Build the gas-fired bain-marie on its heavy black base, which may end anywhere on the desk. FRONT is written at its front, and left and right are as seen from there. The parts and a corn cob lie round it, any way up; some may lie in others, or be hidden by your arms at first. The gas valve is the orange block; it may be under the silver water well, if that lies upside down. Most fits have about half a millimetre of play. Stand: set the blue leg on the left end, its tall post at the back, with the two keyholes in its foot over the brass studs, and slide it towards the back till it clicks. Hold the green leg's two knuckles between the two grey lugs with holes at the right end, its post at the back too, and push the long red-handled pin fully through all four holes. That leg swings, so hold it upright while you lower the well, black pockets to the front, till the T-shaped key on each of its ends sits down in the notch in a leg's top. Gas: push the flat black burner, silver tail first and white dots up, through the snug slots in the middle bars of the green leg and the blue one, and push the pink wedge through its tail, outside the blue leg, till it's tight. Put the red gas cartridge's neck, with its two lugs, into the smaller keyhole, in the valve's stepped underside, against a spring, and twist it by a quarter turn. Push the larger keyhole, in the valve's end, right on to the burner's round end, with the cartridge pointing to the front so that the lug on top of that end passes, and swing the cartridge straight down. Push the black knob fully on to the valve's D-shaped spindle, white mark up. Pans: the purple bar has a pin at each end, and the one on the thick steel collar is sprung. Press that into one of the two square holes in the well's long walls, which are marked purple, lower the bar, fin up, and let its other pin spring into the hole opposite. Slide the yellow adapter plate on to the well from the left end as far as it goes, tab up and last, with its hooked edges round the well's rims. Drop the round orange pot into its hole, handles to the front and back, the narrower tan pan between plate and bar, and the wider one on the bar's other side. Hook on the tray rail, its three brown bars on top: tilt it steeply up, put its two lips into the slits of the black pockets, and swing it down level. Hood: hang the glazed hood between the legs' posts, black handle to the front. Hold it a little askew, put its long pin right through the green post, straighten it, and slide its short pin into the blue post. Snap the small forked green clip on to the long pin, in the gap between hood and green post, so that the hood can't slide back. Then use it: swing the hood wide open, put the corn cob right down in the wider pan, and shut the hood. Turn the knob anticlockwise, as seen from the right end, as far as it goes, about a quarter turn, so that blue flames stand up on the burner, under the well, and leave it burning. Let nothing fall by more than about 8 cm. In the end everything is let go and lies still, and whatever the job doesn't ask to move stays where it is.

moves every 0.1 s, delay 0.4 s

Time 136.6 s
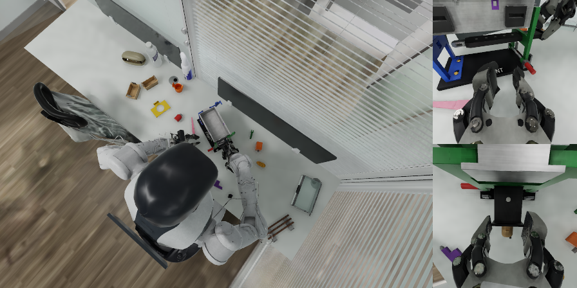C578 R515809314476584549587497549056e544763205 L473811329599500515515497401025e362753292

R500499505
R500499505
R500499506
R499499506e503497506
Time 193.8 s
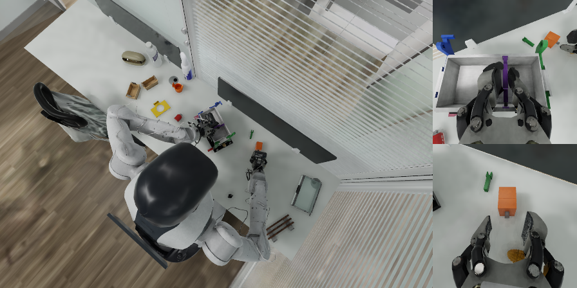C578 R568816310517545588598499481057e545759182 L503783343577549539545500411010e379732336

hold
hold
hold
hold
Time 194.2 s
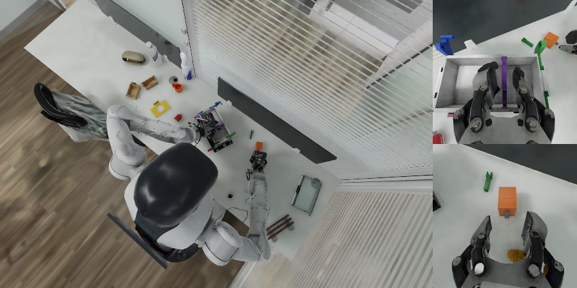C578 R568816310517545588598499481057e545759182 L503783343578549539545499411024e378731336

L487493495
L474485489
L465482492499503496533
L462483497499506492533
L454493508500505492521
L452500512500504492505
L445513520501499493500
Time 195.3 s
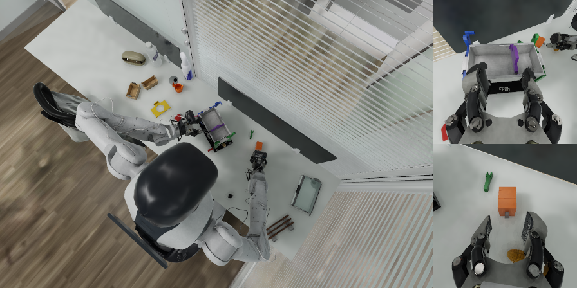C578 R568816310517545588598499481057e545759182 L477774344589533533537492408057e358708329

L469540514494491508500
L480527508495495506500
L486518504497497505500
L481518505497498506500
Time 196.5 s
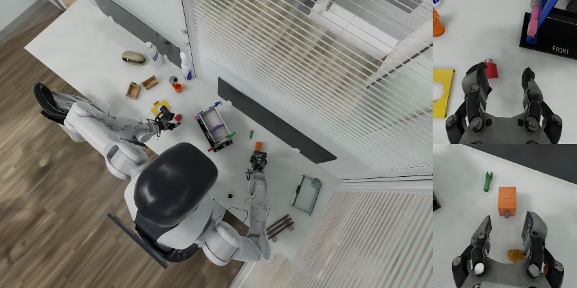C578 R568816310517545588598499481057e545759182 L433809364565556552566492426057e355704327

L500505498e498506496
Le497503496
L499502498
L500502498
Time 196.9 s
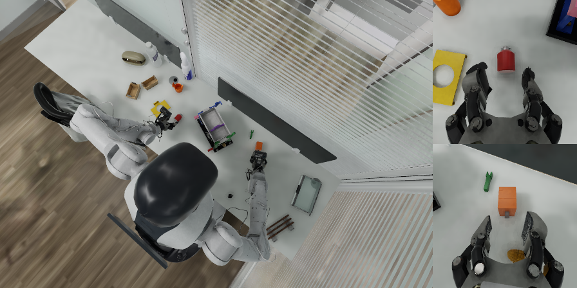C578 R568816310517545588598499481057e545759182 L430818366553562559575499434057e356709327

hold
hold
hold
hold
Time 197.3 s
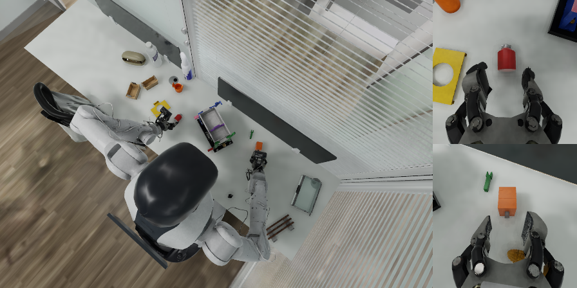C578 R568816310517545588598499481057e545759182 L429818367552562559575499434057e356711326

hold
R501503506 L507507505
R501506511 L512513511
R501507512 L512512513
R502506511 L509508512
R502505511 L507506509
R502504511 L505505508
R501503509 L504504506
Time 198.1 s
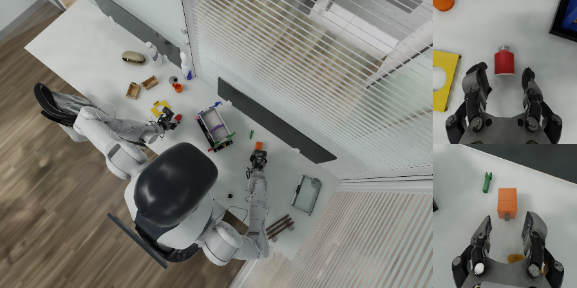C578 R569819313517545587598499481057e545761185 L433822369552562558575499434057e357715326

R502501507 L503503505
R501500506 L502501503
R501500506 L500500502
R501501507
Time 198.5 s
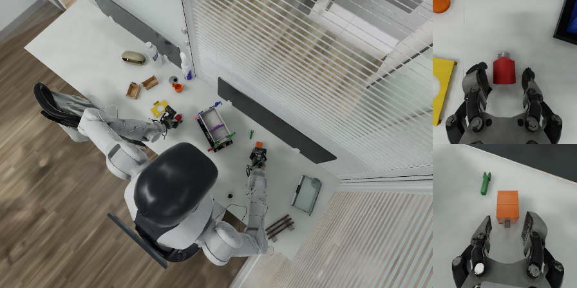C578 R569821317517546587598499481057e544762189 L435824372552562558575499434057e358718326

R501501507
R501500505
R500498503501500500460 L500499502501499500460
R500498501501500500460 L500499501501500500460
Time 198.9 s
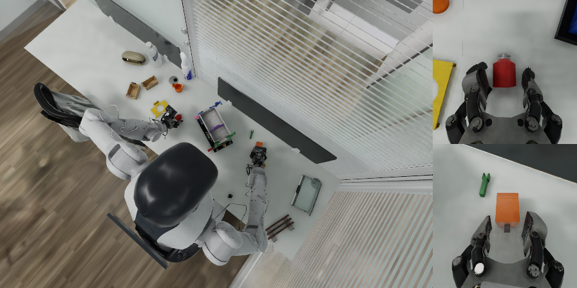C578 R570822319517546587598499481057e544763191 L435825372552562558575499434057e358719326

R500498501501500500460 L501500500500500499460
R500498501501500500462 L501500500500500499460
R500498501501500500462 L500500501500500500460
R500498501501500500462 L500500500500500500460
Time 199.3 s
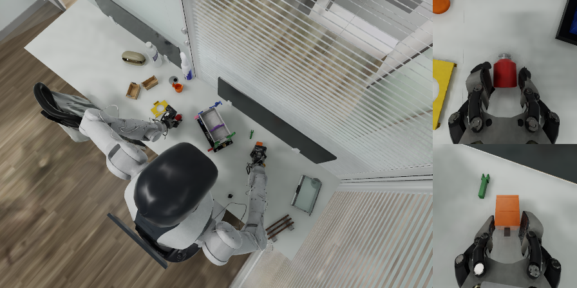C578 R570823320517546587598499481039e544763193 L435825372552562559575499434041e358719326

hold
hold
hold
hold
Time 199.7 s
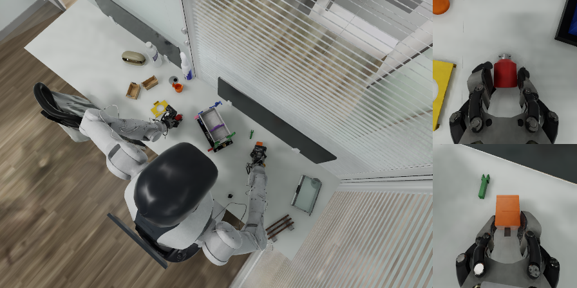C578 R570823320517545587598500481039e544763192 L435825372553562559575499434041e358719326

R500485500 L499486500
R500471500 L499473500
R498464501499499505490 L504466498498500499490
R493465501498498511490 L509467494495500498490
R488466502497497517490 L521464485489500495490
R485468504497497522490 L530463477483499492490
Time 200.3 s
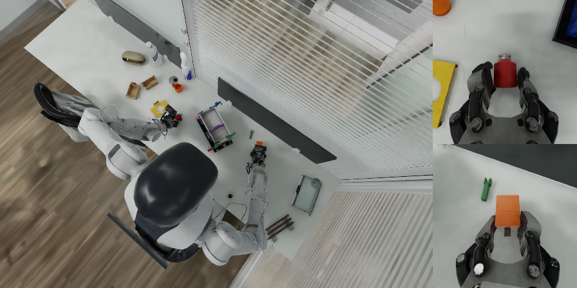C578 R570818320517545588598500481039e544763192 L435822372553562558575499434041e358716326

R488474504498498518490 L539457472479501488490
R492480503499498513490 L542453471476502486490
R484474503497497521490 L540454474476502487490
R477464505496496529490 L538457476477503489490
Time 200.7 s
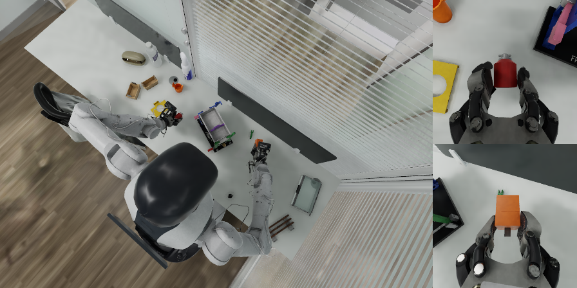C578 R564804321502551586595525484039e548760189 L442807366556568548576483437041e356703327

R472452509496495535490e499504522 L530466482482503491490
R469450510495495539490e496507528 L524472487486502493490
R466450512496496539490 L517481490489501496490
R463453512496495538490 L516484493491501496490
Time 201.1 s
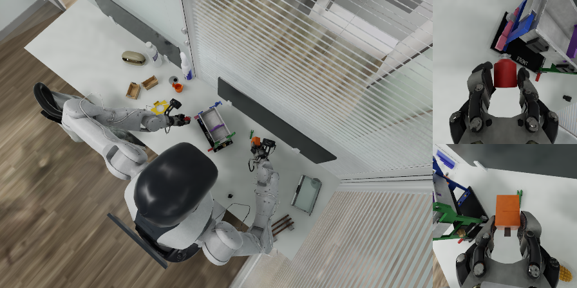C578 R557794323482551584583554486039e549759193 L458791353569570520568448449041e355695326

R465465510496496533490 L524479486484501494490
R470475508496497527490 L533471482478500492490
R477487505497497519490 L544464480472500490490
R483493503498498513490 L549462477468501489490
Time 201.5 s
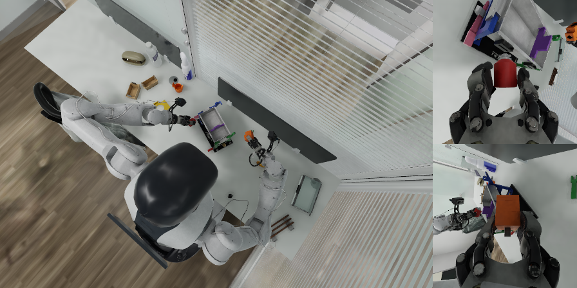C578 R542775327450536578541590485039e547762202 L466782348574567506563434459041e355696327

R477493505496498519490 L546465481472501489490
R467491509495497527490 L540470484476501491490
R464492510496496529490 L529478488482502493490e516538504
R467494510496497529490 L522484492488502494490e513532500
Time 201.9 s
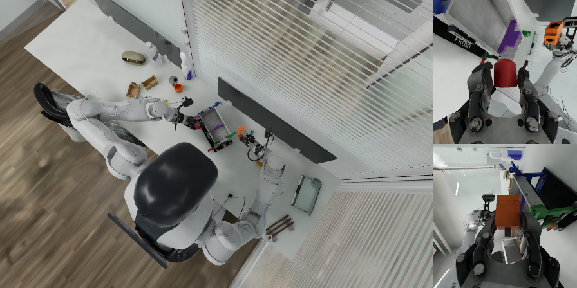C578 R533768330439523576513597482039e542765210 L482769337582554480553416491041e359705330

R475496507497497522490e472510513 L518488494489500494490
R482498505498498515490 L518487492489500494490
R491498502499499508490 L516489492491501495490
R496500499500499503490 L514490494493501495490
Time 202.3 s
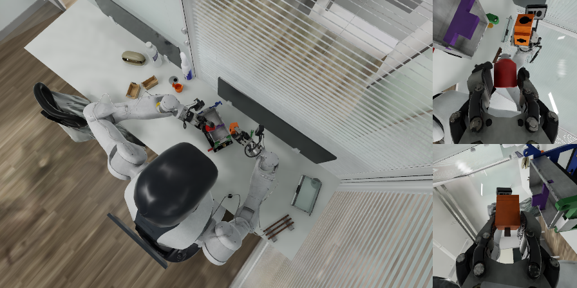C578 R520764334432501573475594476039e534768214 L495759332586538466544411514041e365719333

L508494497497500497490
L502498499
hold
hold
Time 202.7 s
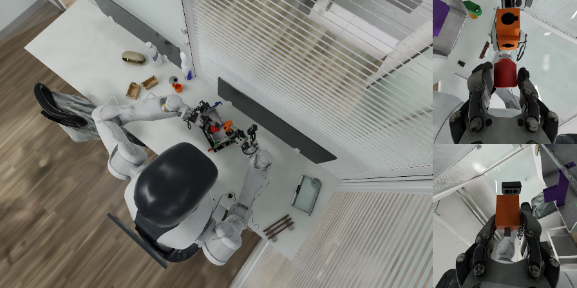C578 R515764336432494573464589474039e528771217 L501755329588526461537411525041e369726333

hold
hold
hold
hold
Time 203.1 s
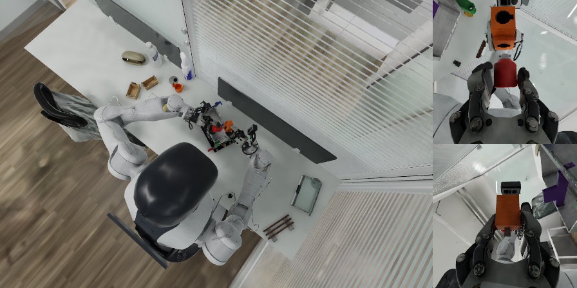C578 R515764336431493572464589474039e528771217 L502755329589525461537411526041e370728333

L502501499
L504503500
L505503500500499500490
L505503501
L505504500500499501490
L504504500
L502502500
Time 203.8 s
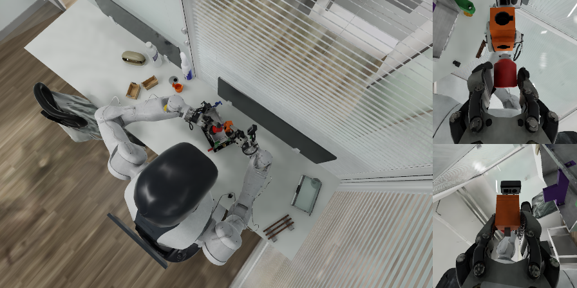C578 R515764335431493572464589474039e528771217 L503755329589525462536410526041e371728333

L501502501
hold
hold
hold
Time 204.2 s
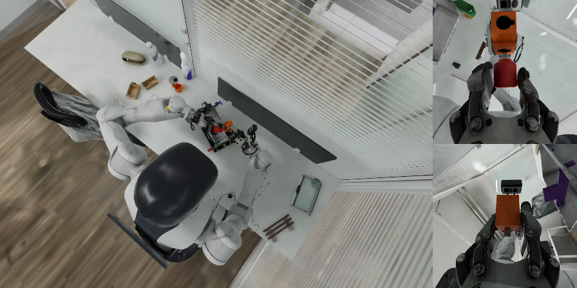C578 R515764335431493572464589474039e528771217 L504756328589525462536411526041e372730333

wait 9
L502501500
L504502501
L505503502
L505503502
L505502501
L505503502
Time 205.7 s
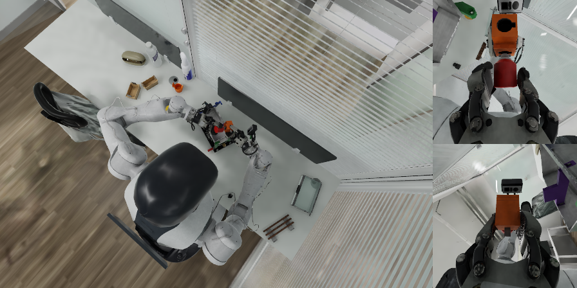C578 R515764335431493572464589474039e528771217 L505757329589526462537411526041e373730333

L503502501
hold
hold
hold
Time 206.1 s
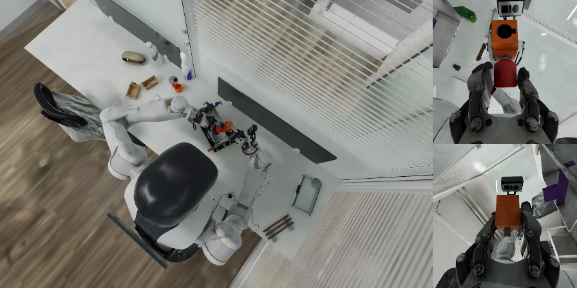C578 R515764335431493572463589474039e528771217 L507758329589526462537411526041e374732334

L500501501506502502490
L500501501512505503490
L500500501515507504490
L500499501516508504490
L500499501516508504490
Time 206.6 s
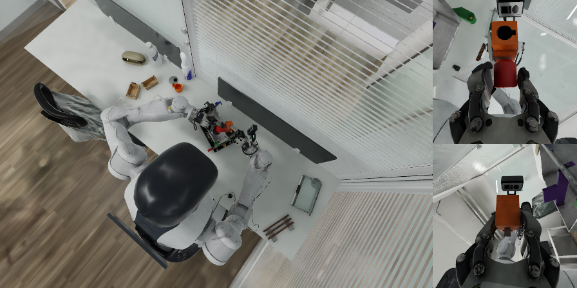C578 R515764335431493572463589474039e528771217 L508758329588528462538410523041e376732334

L500499502516508505490
L500499502516508505490
L500498502516507504490
L500499502516507504490
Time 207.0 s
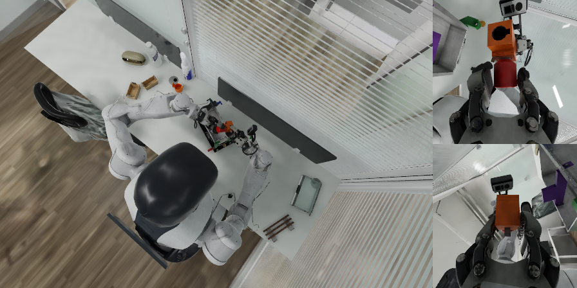C578 R515764335431493572463589473039e527771217 L507759329582541460544410498041e379729337

L501499502516508504490
L501499502516508504490
L501499502516508504490
L500499502516508504490
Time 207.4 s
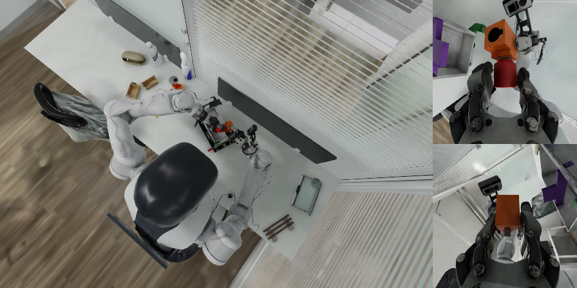C578 R515764335431493572464589474039e527771217 L507759330574556462548417472041e383726341

L500499502516507504490
L501499502516507504490
L501499502516508505490
L501499502517508505490
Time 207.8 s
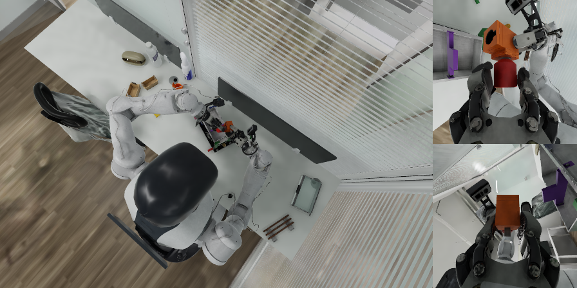C578 R515764335431493572463589474039e527771217 L507759330565568468548429448041e387722344

L501499502517508504490e513494505
L500499502516508504490e513494504
L501498501515507504490
L501498502516507504490
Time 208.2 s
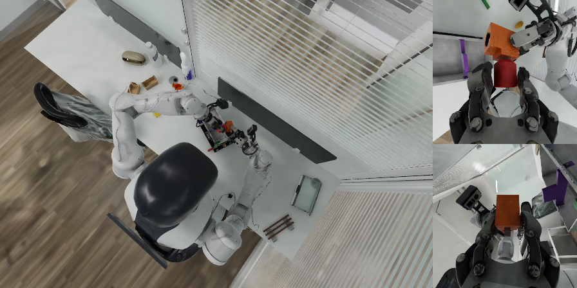C578 R515764335431493572463589474039e527771217 L507759330557579478545447428041e393718347

L501499502516508504490
L501499502516508504490
L501498502517508504490
L501498501510505502490
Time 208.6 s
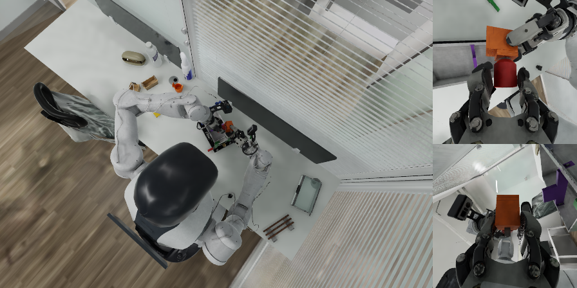C578 R515764335431493572463589474039e527771217 L507759331549586490539468413041e399715349

hold
hold
hold
hold
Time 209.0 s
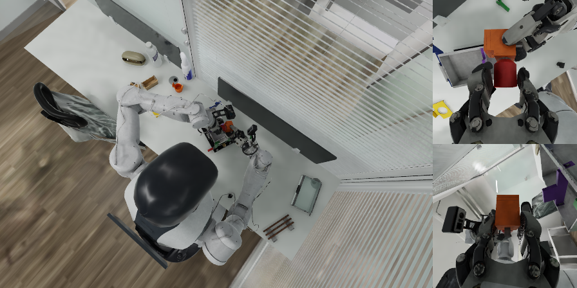C578 R515764335431493572463589474039e527771217 L507759331544590502531487406041e403711350

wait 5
L498499500
L496500498
L496500498499500500490
L498500499
hold
R501501501
hold
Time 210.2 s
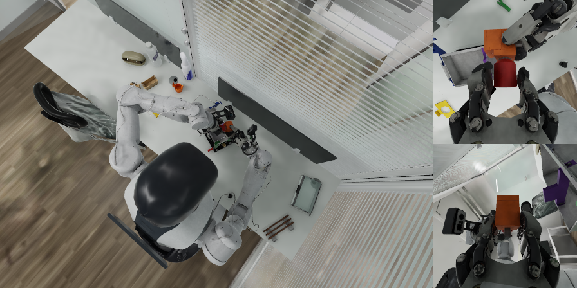C578 R515764335431493572463589474039e527771217 L506759331545589503530488405041e403710350

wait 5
L499500499500500501518
L500500499500500501518
L500500500500500500515
hold
hold
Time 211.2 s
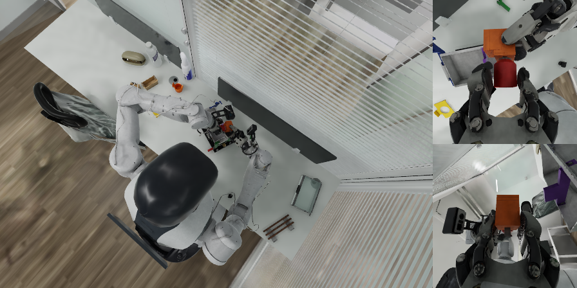C578 R515763335431493572463589474039e527771217 L506759331544590503530488406042e403710350

hold
hold
hold
hold
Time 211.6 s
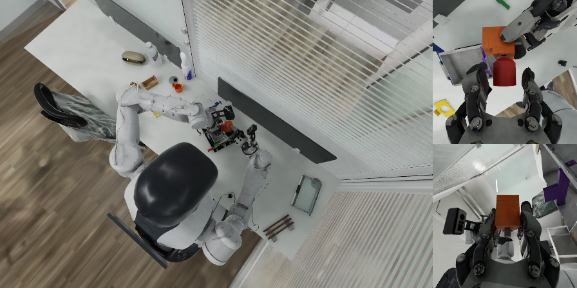C578 R515764335431493572463589474039e527771217 L505759330544590502530488405057e403710350

L494487500
L488475499
L487477502500497499500
L486487505499493498500
L483507510496486496467
L483523514495481494467e467510491
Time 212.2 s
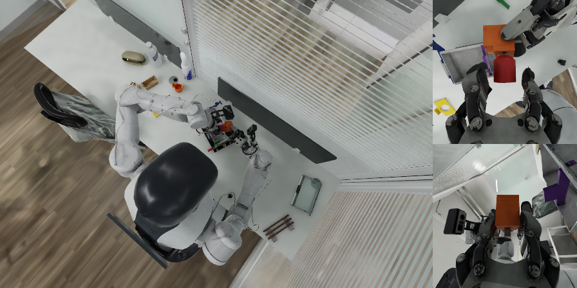C578 R515764335431493572463589474039e527771217 L503755330544590502530487406057e400709350

R503504491499495496490 L473539521491474492478e452519483
R504507481498489493490 L465547527488468489495
R505510467496483486490 L456549529487466487500
R503513457494479481490 L451547528488466486500
